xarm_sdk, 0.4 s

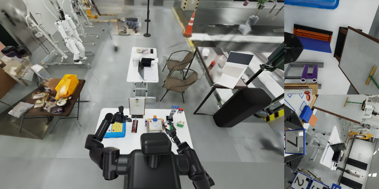R 456 -219 236, 93 29 -24, 35 -90 27, 56. L 478 181 219, 25 -41 -88, 8 -89 44, 0. Camera -81 67 1420, 62 -1 -79, 1 -100 2
right.set_servo_cartesian([456.0, -218.6, 236.1, 131.3, -68.9, 68.0])
right.set_gripper_position(459)
left.set_servo_cartesian([478.3, 181.1, 219.1, 153.2, -11.1, 10.7])
left.set_gripper_position(0)

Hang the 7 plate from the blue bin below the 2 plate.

right.set_servo_cartesian([480.6, -243.0, 219.1, 147.8, -69.2, 45.7])
right.set_gripper_position(358)
left.set_servo_cartesian([498.4, 222.8, 195.3, 159.2, -15.5, 10.3])
